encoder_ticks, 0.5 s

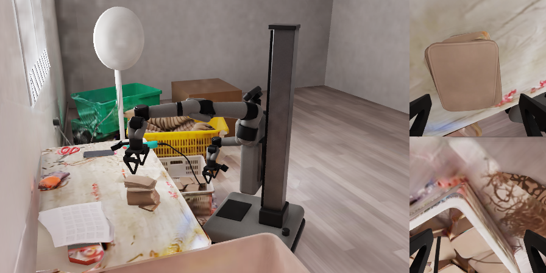R joints 8 52 -11 -126 -55 -63 -84, 343 -174 -240, -2 4 -100, 1 100 4, 89. L joints -102 47 -117 -24 49 64 -85, 361 585 154, 0 0 -100, 20 -98 0, 89. Torso joints 142. Base. Camera -534 1877 859, 38 -86 -34, -91 -41 0
2142,2643,1918,615,1424,1327,1096,89,886,2578,721,1772,2610,2776,1086,89,142,0,0,2048

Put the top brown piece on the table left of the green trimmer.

2142,2643,1918,615,1424,1327,1096,89,899,2603,745,1745,2622,2782,1137,89,142,0,0,2048
